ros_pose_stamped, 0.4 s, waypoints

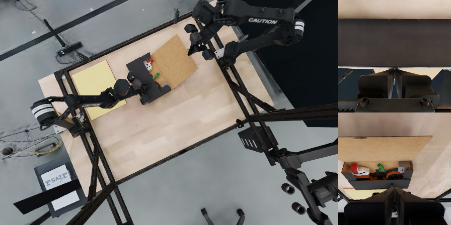R 76 -238 178, -10 62 -78, -99 -10 4, 0. L 58 11 61, 7 -88 -46, 100 9 -1, 0. Camera -201 4 871, 8 -3 -100, -43 -90 -1
right_pose: {position: {x: 0.0759, y: -0.2381, z: 0.1779}, orientation: {x: -0.696, y: 0.637, z: 0.258, w: 0.207}}
right_gripper: {position: 0.0000}
left_pose: {position: {x: 0.0583, y: 0.0110, z: 0.0610}, orientation: {x: 0.577, y: 0.632, z: -0.352, w: 0.380}}
left_gripper: {position: 0.0000}

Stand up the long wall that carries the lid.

right_pose: {position: {x: 0.0870, y: -0.2850, z: 0.1341}, orientation: {x: -0.691, y: 0.625, z: 0.286, w: 0.227}}
left_pose: {position: {x: 0.0578, y: 0.0122, z: 0.0580}, orientation: {x: 0.579, y: 0.635, z: -0.348, w: 0.375}}
